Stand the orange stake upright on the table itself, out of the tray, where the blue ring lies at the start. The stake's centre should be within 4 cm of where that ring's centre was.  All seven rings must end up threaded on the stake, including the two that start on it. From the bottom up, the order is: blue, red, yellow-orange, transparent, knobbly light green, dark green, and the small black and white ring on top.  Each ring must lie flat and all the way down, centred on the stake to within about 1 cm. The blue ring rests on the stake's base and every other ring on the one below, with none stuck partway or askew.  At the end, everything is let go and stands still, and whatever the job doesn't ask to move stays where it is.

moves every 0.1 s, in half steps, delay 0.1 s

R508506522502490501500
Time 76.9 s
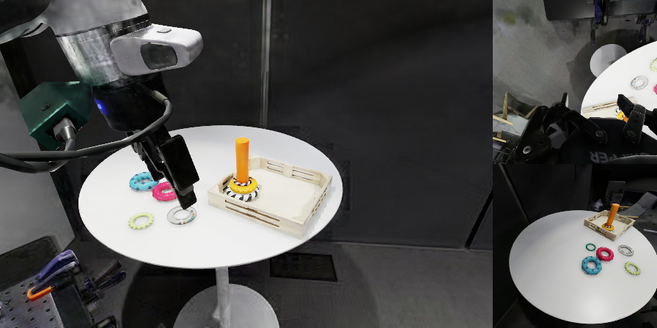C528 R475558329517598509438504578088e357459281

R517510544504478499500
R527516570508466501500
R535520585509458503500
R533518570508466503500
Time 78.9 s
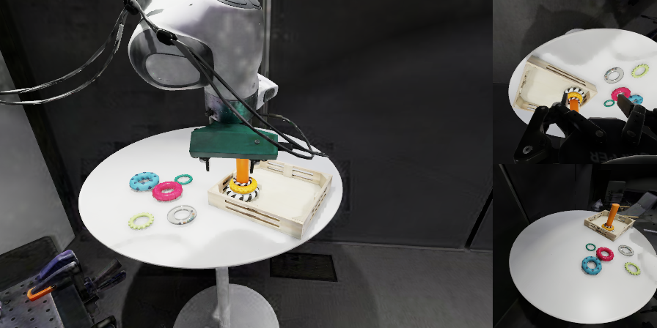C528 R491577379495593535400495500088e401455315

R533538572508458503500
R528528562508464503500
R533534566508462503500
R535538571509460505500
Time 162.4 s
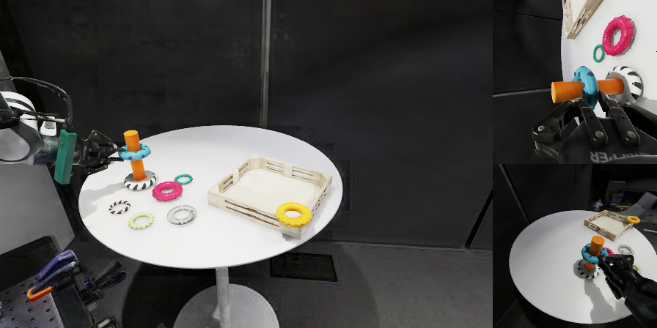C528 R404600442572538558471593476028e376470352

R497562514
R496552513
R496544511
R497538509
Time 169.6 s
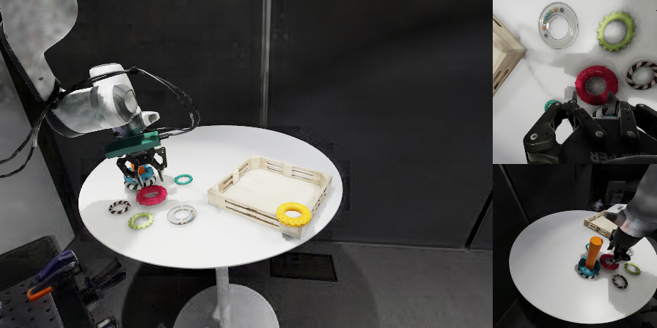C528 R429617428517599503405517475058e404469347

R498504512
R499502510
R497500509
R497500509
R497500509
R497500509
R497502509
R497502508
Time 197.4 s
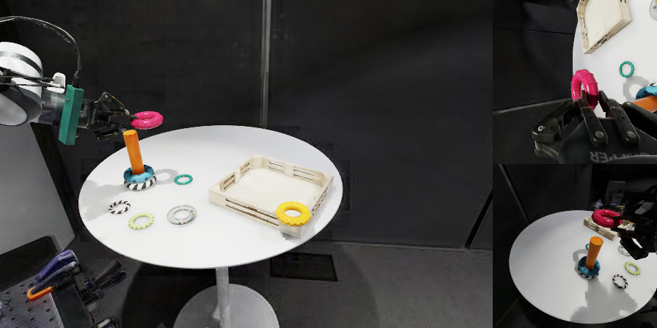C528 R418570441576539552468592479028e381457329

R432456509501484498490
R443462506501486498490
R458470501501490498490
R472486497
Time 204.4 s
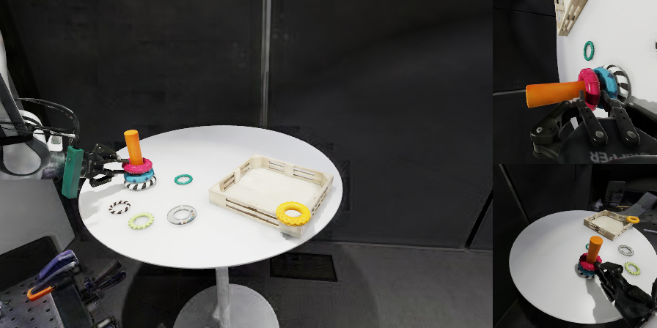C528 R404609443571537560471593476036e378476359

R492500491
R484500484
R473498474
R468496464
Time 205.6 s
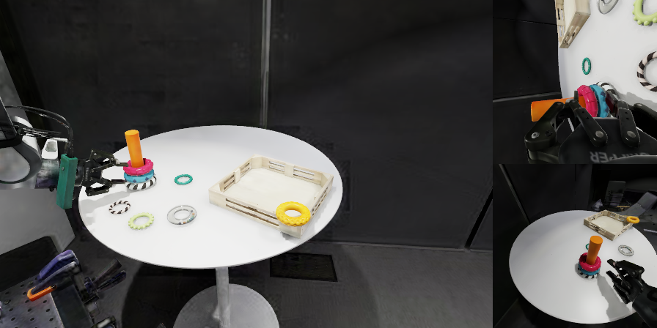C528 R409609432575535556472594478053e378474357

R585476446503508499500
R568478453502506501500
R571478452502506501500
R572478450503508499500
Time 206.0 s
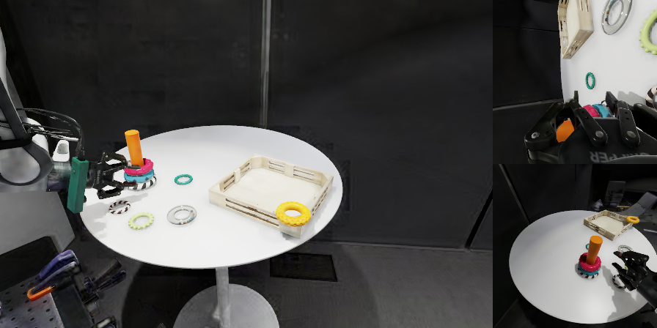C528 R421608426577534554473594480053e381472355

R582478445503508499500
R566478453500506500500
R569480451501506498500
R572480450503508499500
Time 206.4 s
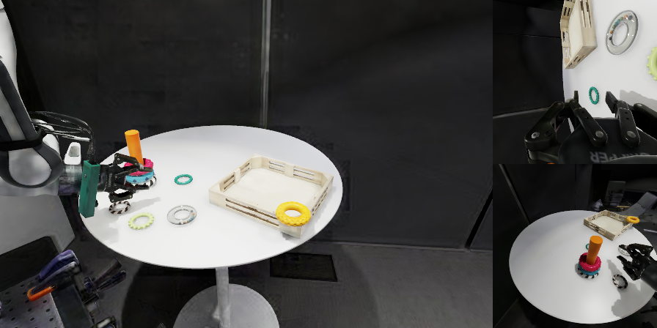C528 R430607422579533552473595481053e384471354

R581480447503508499500
R566482455502508501500
R568482453503508499500
R572482450503508499500
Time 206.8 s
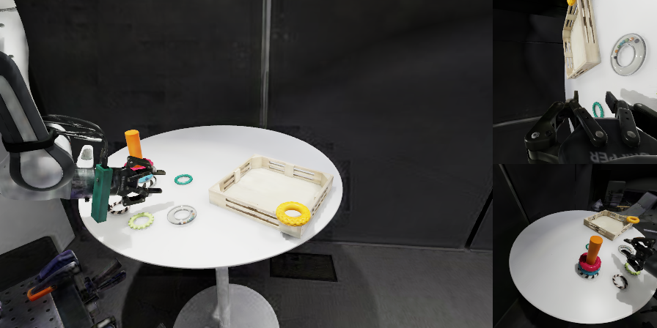C528 R441607416582531549474595483053e387470353

R579484446503508499500
R565486452501506498500
R567486451501506498500
R569488451503508499500
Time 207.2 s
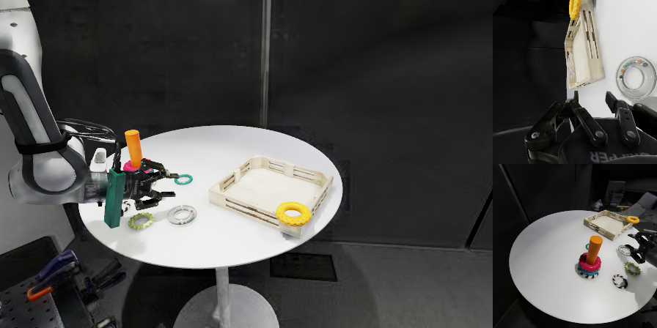C528 R452606411584530546475595484053e391470353

R579490446503508499500
R564492454503508499500
R568496453503508499500
R571500452501508498500
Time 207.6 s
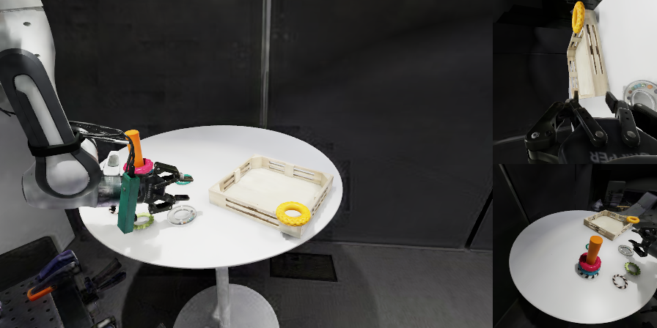C528 R464605405586528543475596486053e396470352

R580502449501508498500
R565504456501508498500
R570506456503508499500
R573508459503508499500
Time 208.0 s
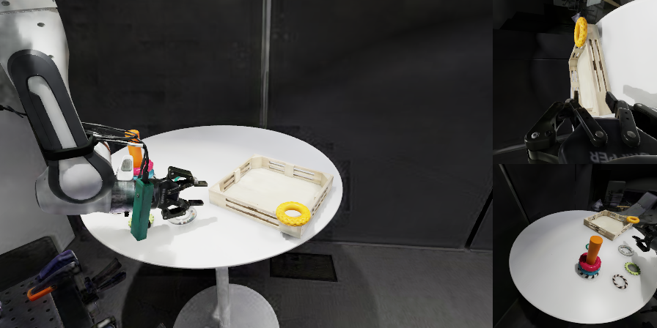C528 R474605399588527540476596488053e400471351

R582510456503508499500
R570510462501508498500
R572512461501508498500
R575512460503508499500
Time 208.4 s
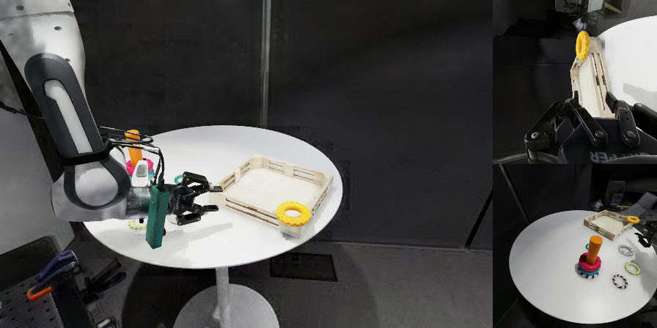C528 R484605394589525538477597489053e404472351

R584512457503510499500
R570512462503508499500
R573514463501508498500
R573516465502508501500
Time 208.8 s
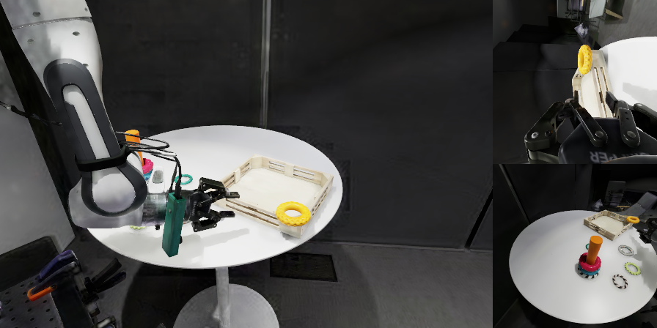C528 R496606388591524534478597491053e409475352

R573516463502510501500
R568516466502510501500
R549516474499508502500e520520509
R539520484e517520512
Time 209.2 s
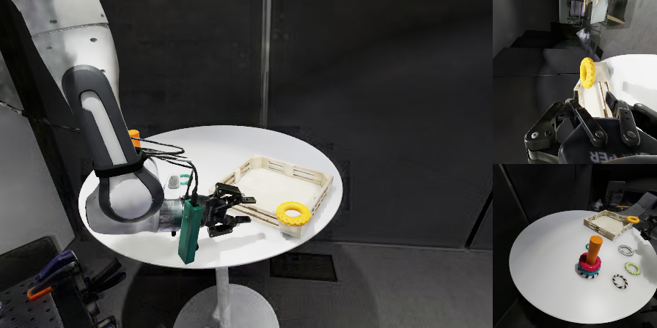C528 R506607384593521531480598493053e413478353

R532522492
R528524497
R526524498
R524522498
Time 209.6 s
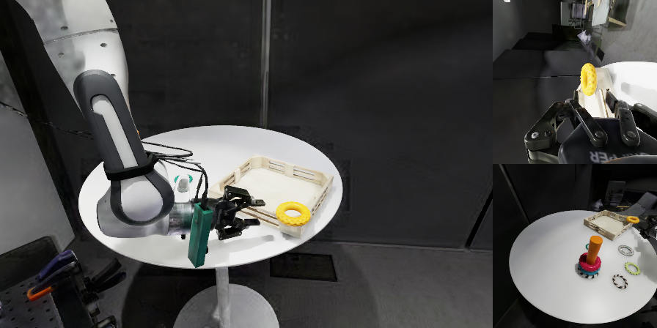C528 R511608383593520530481598493053e415481355

R523522495500500506500
R521522494500502506500e507516511
R522522491500502506500e507516511
R517520493500502506500
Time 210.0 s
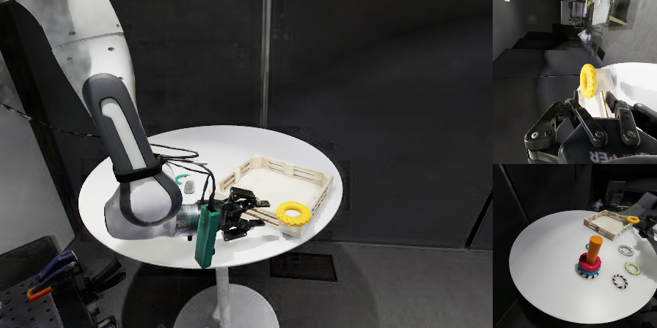C528 R514609383593520530481598493053e416483356

R510518495498502506500
R504516495498502506500
R500514494498502506500
R500512494498502506500
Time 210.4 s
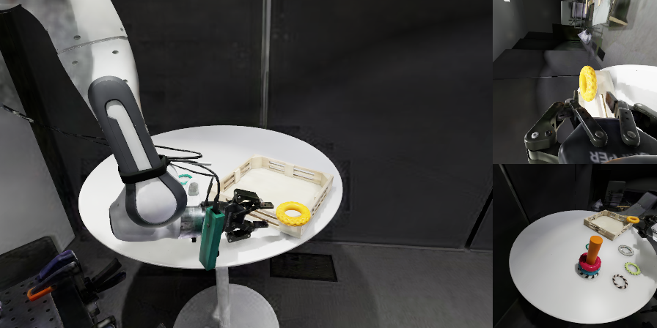C528 R515610384593520530481598493053e416484357

R500510494500502506500
R501510492500502506500
R499510491500502506500
R499510491498502506500
R498510493498502506500
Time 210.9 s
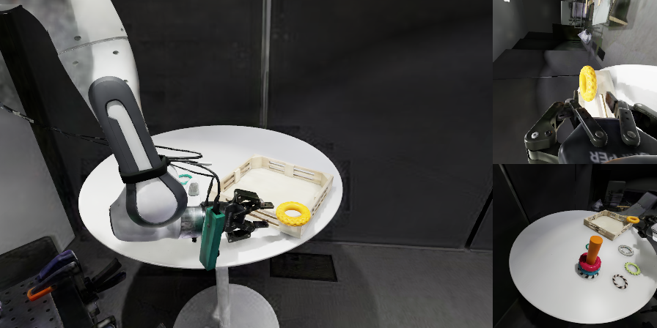C528 R516610384593520531481598494053e416484357

R498510493498502506500
R498510493498502506500
R499510491498502506500
R499510491498502506500
R500508494498502506500
R500508494
R500506494
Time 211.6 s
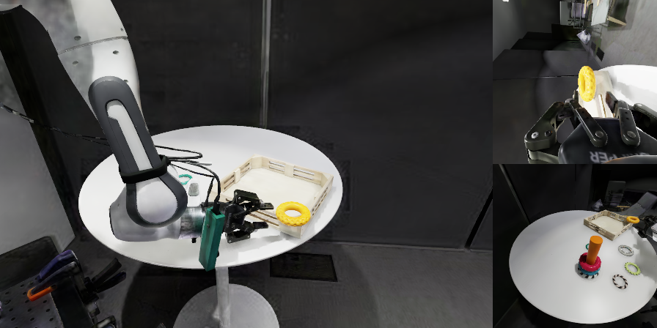C528 R515611383593521530480598493053e416484357

R500506494
R499506496
R499506496
R499506496
R499506496
R499506496
R499504496
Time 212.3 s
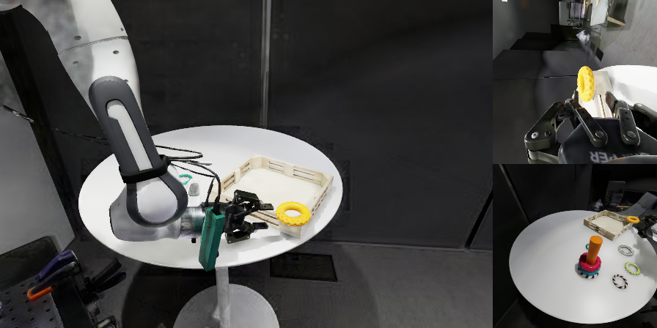C528 R515611383593521530480598493053e416484357

R501500496
hold
hold
hold
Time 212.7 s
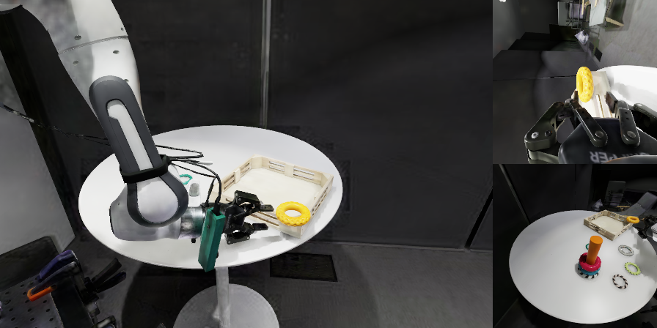C528 R515612383593522530479597493053e416484357

hold
R513502504
R524506510
R531508515
R528510510
R527512507
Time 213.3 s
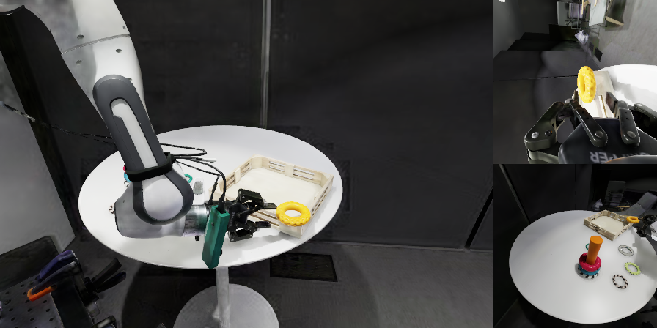C528 R517611384593523530478597494053e417485357

R523512506e504520514
R523512506e501520515
R519510506
R516510510
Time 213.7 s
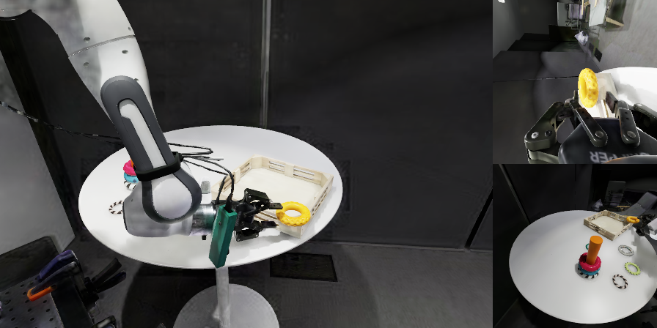C528 R521612385593523529478597493053e418486358

R513510511
R509508510
R508508507
R504508506e490516518
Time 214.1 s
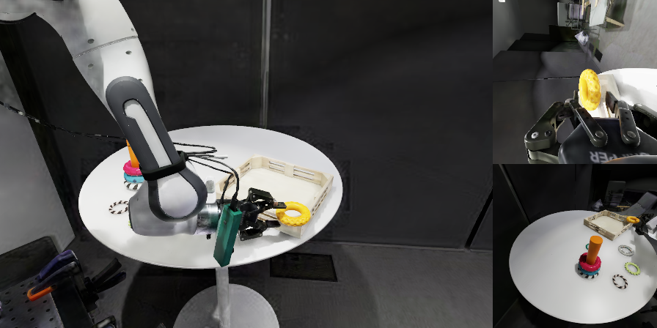C528 R523612386593523529478597493053e418487359

R503508505e490514518
R498508506
R498508506
R499508504
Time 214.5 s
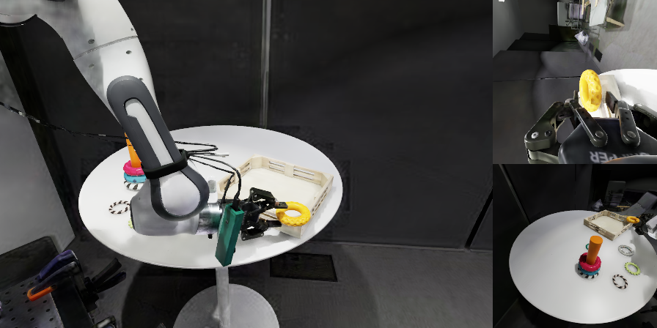C528 R524612386593523529478597493053e418488359

R499508502
R499508502
R499508504
R499508504
R499506504
R499506504
R497506503
R497506503
R497506503
R497506503
R497506503
R499506504
R499504502
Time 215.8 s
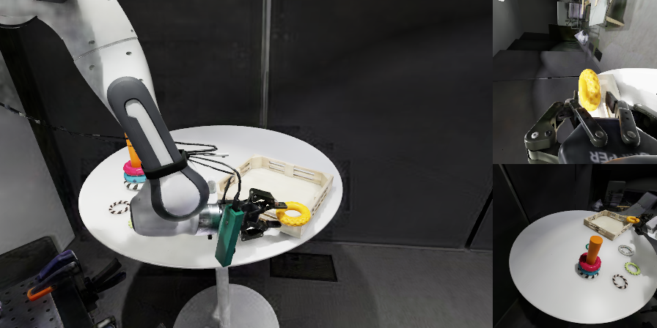C528 R524612386593523530478597493053e418488360

hold
hold
hold
hold
R502500501500500500460
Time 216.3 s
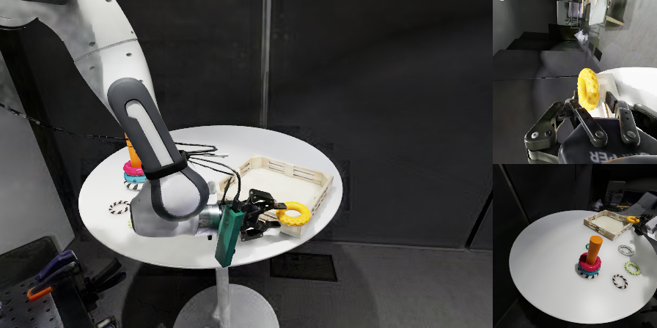C528 R524613386593523530478597493053e417489361

R500500500500500500460
R500500500500500500460
R500500500500500500460
R500500500500500500470
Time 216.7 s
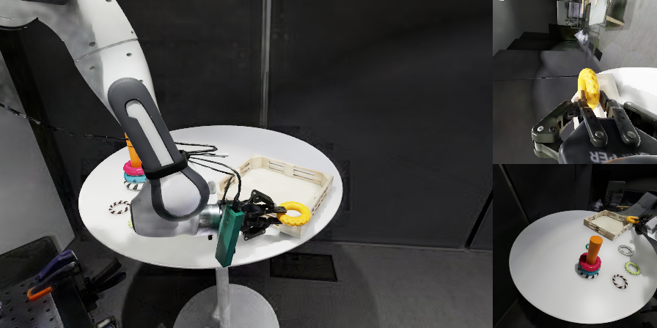C528 R524613386593523530478597493027e417489361

R500500500500500500477
R500500500500500500477
R500500500500500500477
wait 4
R500472500
R498442499
R473420512
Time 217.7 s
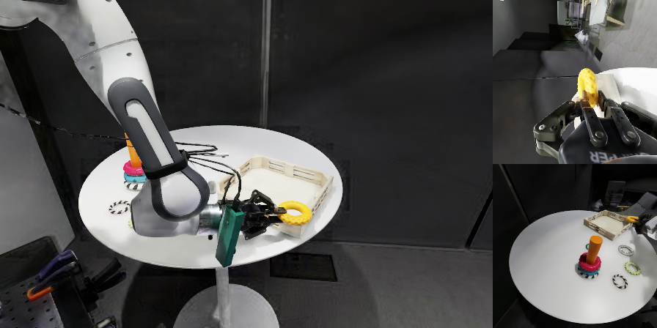C528 R524612386593523530479597493023e417488360

R446402524500496500490
R416412531499492502490
R401426530497492501490
R396440526497492501490
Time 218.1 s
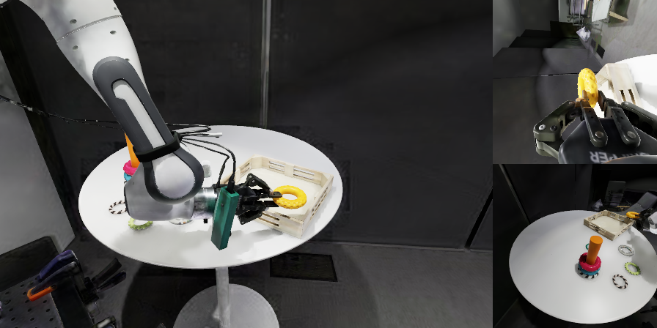C528 R519602392592522533479598494023e412481357

R420456513
R422458512
R421456516497498497490
R412452523497496497490
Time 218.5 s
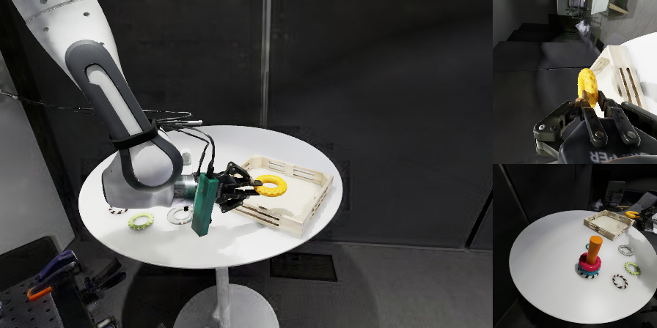C528 R508598397590524536477597493023e406475353

R427456516
R425452515497496495490
R423448516497496495490
R415446522498496493490
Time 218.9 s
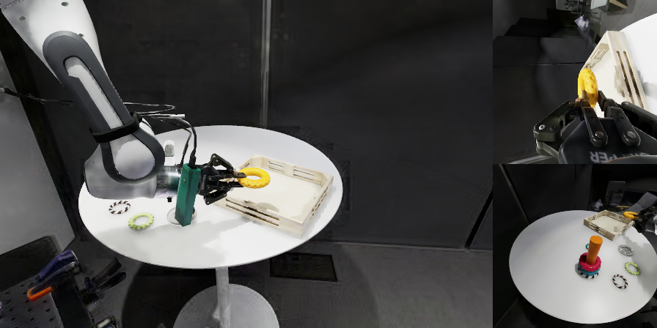C528 R499596401589525539477597492023e401471351

R432450515500498494490
R430448514500496494490
R427446516498496493490
R418444519498496493490
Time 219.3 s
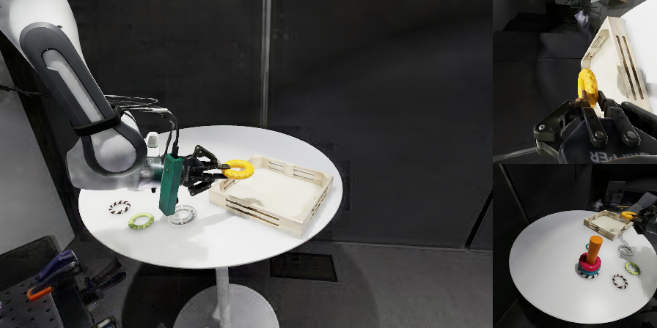C528 R488592407587525542476597491023e397467347

R435448512499498491490
R430448513499496491490
R430448514499496491490
R420444518499496491490
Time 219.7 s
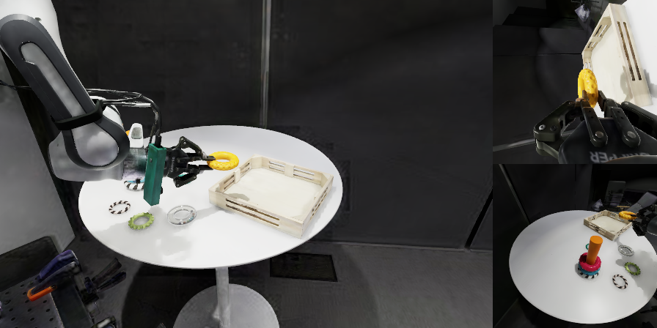C528 R477588412586525545477597490023e393464343

R437450511499498491490
R435448512499496491490
R432448513498496493490
R422444518498496493490
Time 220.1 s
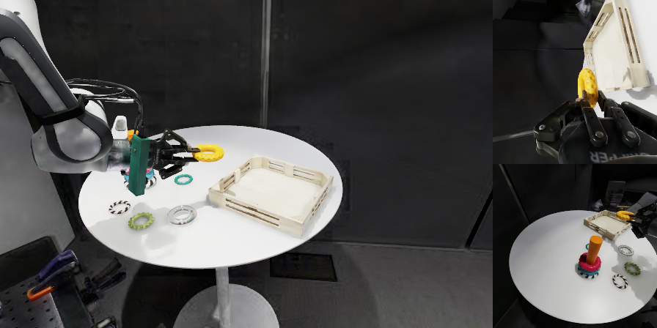C528 R466585417584525548477597489023e390462339

R437450511498498493490
R435450510499498491490
R435450512499496491490
R425446517499496491490
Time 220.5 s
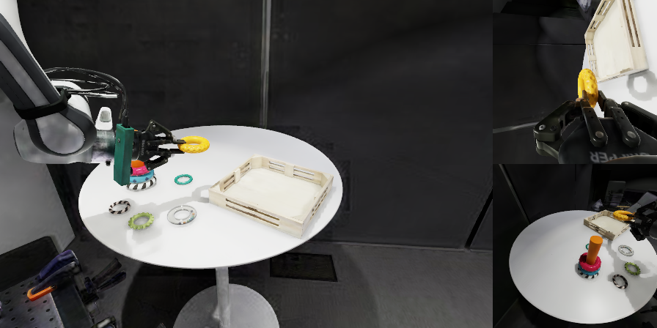C528 R456581422583525550477597489023e387460336

R442452508499498491490
R440450509499498491490
R437450511499496491490
R427448516499496491490
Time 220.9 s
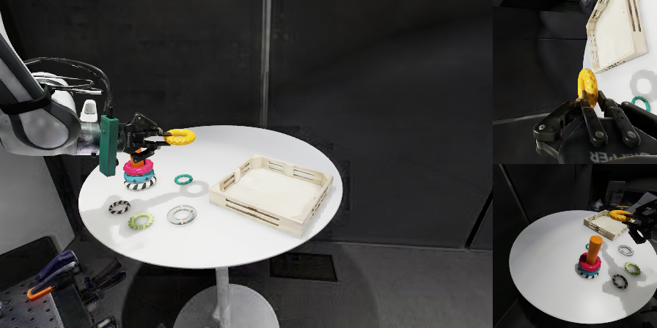C528 R446577427581525553478597488023e385458333

R444452509499498491490
R443450513499498491490
R442450516499498491490
R431446523499496491490
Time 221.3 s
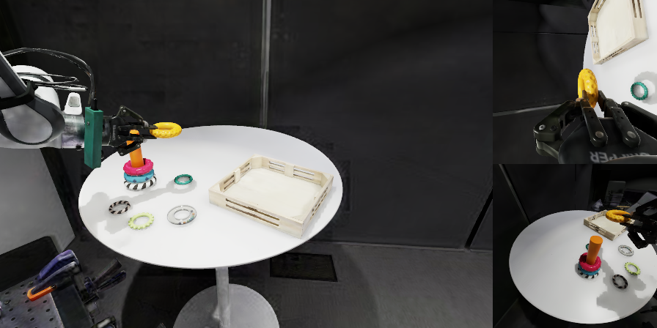C528 R435574431579525556478597487023e383457331

R446454518499498491490
R445452520499498491490
R442452521499498491490
R432450526499498491490
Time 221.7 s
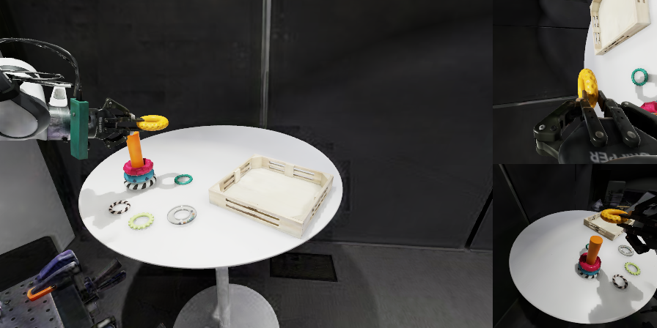C528 R425570436577525559479597487023e381457329

R447454518499498491490
R445458520498498493490
R447462518498498493490
R447464518498498493490
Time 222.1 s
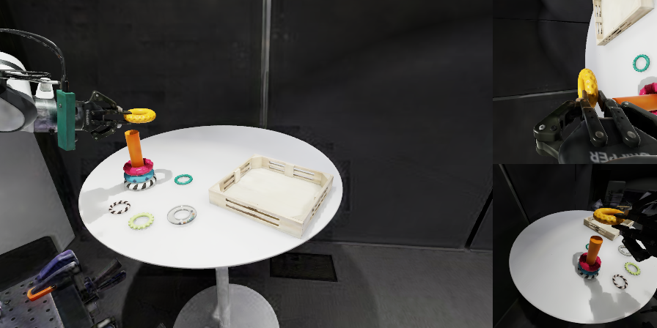C528 R416567440575525561479597486023e379457328

R450466517499498491490
R465472509499500491490
R480488502499502491490
R492502497499504491490
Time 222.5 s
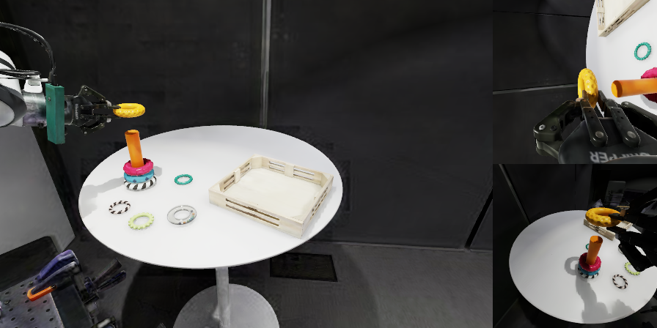C528 R407564445573525564479597486023e377457328

R499510496499504491490
R501514498498506493490
R501512498500506494490
R498510499500506494490
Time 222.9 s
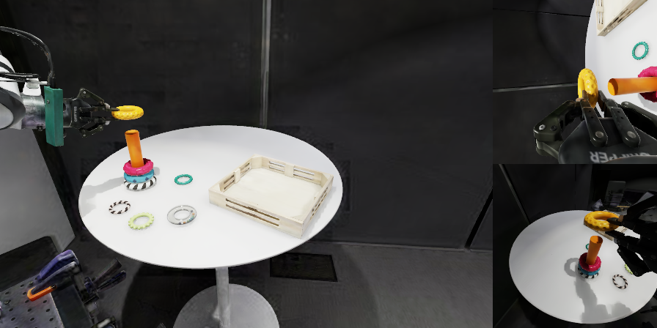C528 R406567445573525564480597485023e377457330

R498510499502504494490
R499508497502504494490
R501502498502506494490
R501496496503504492490
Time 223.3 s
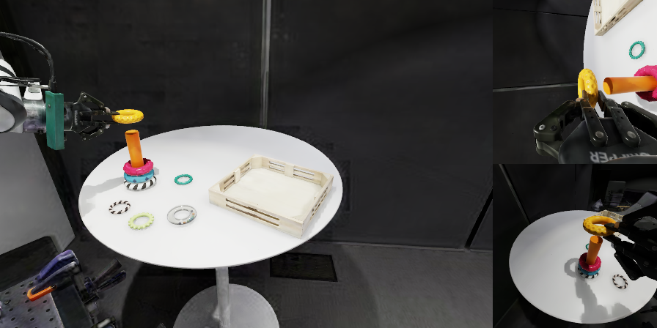C528 R405569445573526564480597484023e376458332

R503492497503504492490
R504490495502504494490
R504488495502504494490
R503488497504504495490
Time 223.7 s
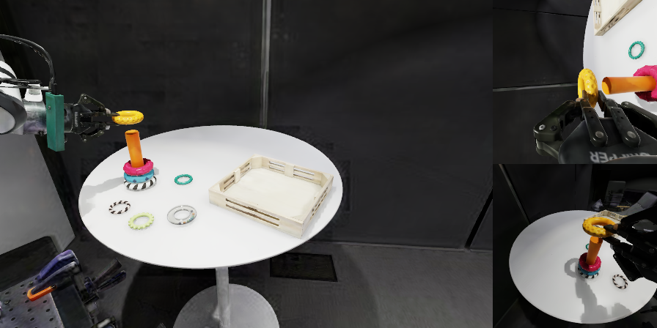C528 R405570445573525564481597484023e376459333

R504488495502504494490
R504490495502504494490
R504490495502504494490
R504490495502504494490
R504490495502504494490
R504490495502504494490
R502492494502504494490
R502494494
R501498496
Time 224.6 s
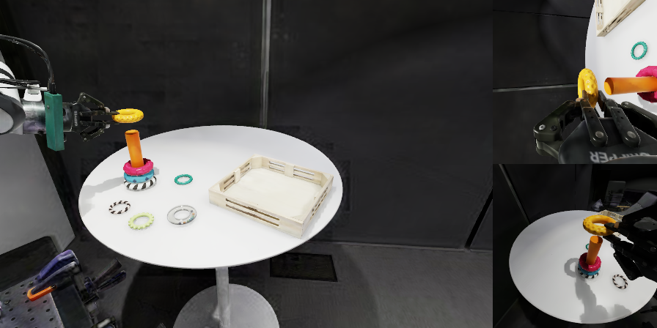C528 R405569445574523563482597486023e375459333

R503498497
hold
hold
hold
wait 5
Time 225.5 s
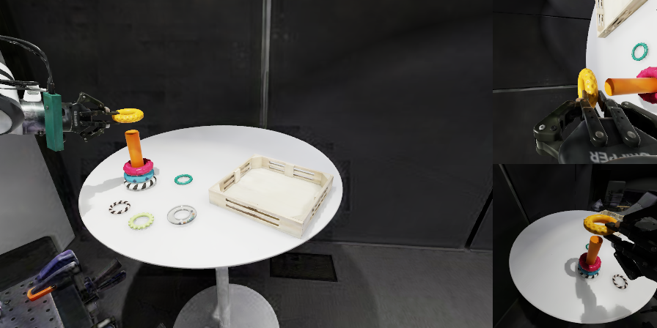C528 R405569445575522562483597486023e375459334

R499512497
R499526497
R499538497
R499546497
R498548499
R499546504
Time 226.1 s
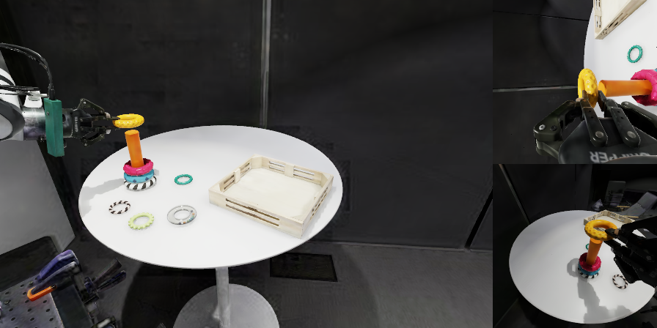C528 R405573444575523562483597484023e374460337

R497544508
R496540511
R496540513
R496538513
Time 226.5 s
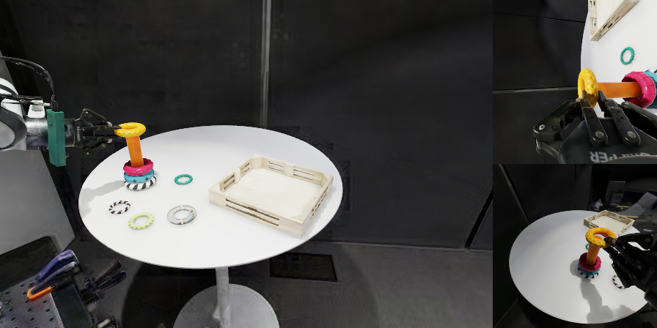C528 R406580443576523561483597484023e373463341

R496544513504496501490
R496546511504496501490
R496558513504496501490
R494564513506494502490
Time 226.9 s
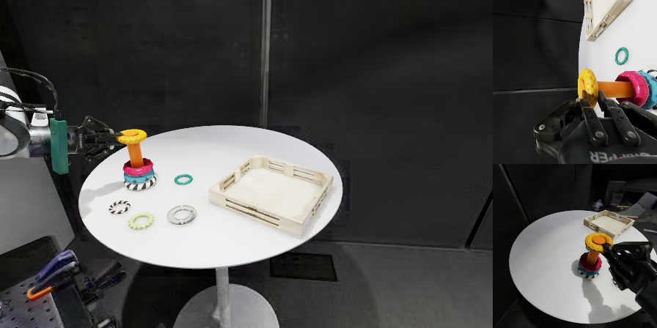C528 R406585443576523560483597484023e372466345

R493560515506494502490
R495556515506494502490
R495548515504496501490
R495540515504496501490
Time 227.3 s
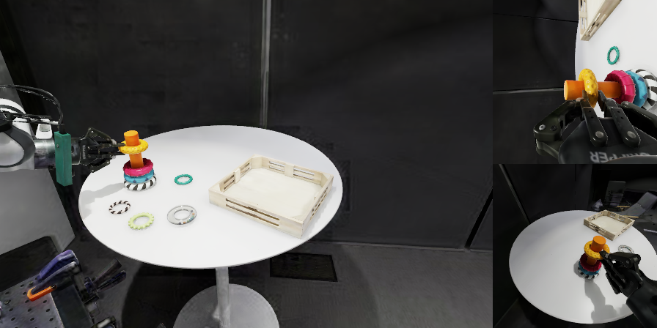C528 R406593442576524560483597484023e371470351

R495532515504496501490
R496526513504496499490
R496522511506494500490
R496522511506494502490
